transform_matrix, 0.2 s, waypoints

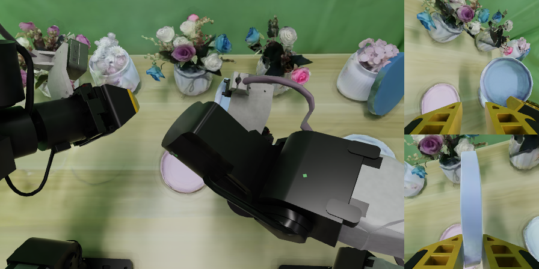R 221 -29 178, 76 11 -64, -4 -98 -22, 13. L 233 123 217, 60 -59 -53, -9 -72 69, 20. Camera -5 -4 575, 47 3 -88, 3 -100 -1
right matrix: 0.651 -0.043 0.758 0.221 -0.192 -0.975 0.109 -0.029 0.735 -0.216 -0.643 0.178; gripper: 0.013
left matrix: 0.792 -0.088 0.604 0.233 0.372 -0.715 -0.591 0.123 0.484 0.693 -0.534 0.217; gripper: 0.020

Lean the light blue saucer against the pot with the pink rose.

right matrix: 0.545 -0.157 0.824 0.246 0.000 -0.982 -0.187 -0.097 0.838 0.102 -0.536 0.172; gripper: 0.000
left matrix: 0.766 0.007 0.643 0.237 0.460 -0.706 -0.539 0.123 0.450 0.709 -0.543 0.223
